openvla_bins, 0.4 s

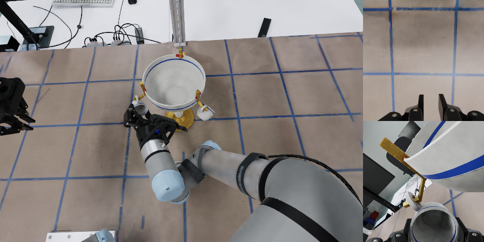R -147 -41 691, -38 -67 63, 73 21 66, 56. L -446 9 584, 6 42 91, 3 91 -42, 22. Camera 814, -5 -42 -91

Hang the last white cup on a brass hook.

130 128 129 131 137 124 47 128 128 128 128 128 128 64
